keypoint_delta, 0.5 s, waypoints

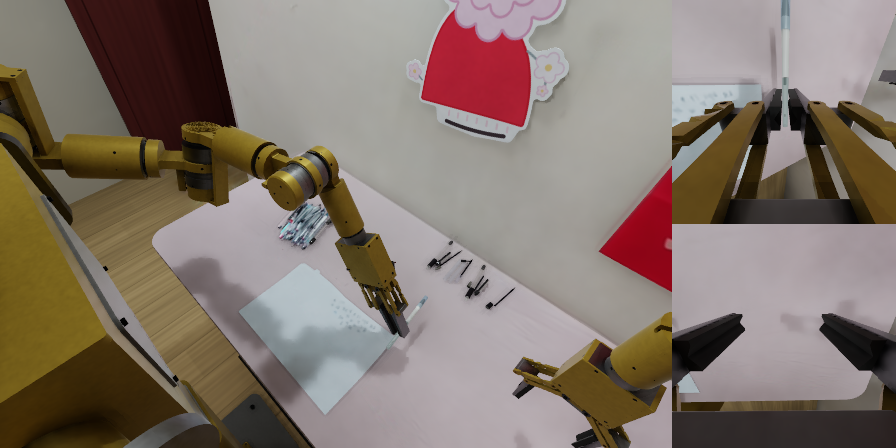R 353 666 169, 2 100 3, 67 1 -74, 91. L 129 685 341, 41 84 -35, 64 -54 -55, 8. Camera 764, 0 74 68, 100 0 0

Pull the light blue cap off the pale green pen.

R409516660470490496477508504 L501500497495504505505495497
